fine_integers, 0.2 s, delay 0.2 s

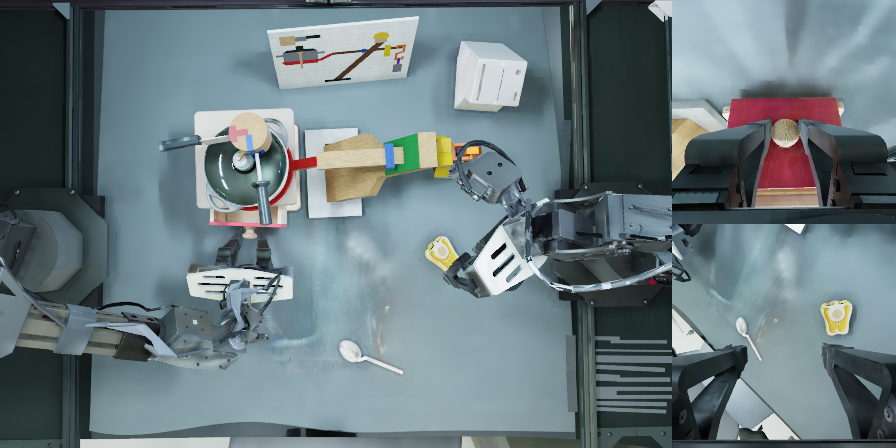R -24 -177 189, -17 42 -89, 50 -74 -45, 60. L 17 128 51, 64 -1 -77, 3 100 2, 21. Camera 0 2 848, 5 -1 -100, -1 -100 1
-2393,-17713,18877,-25612,-7600,641,6022,1713,12829,5101,438,24518,55,2124

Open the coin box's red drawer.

-2399,-17705,18898,-25610,-7600,640,6126,-2986,12507,5206,368,24483,-59,1896
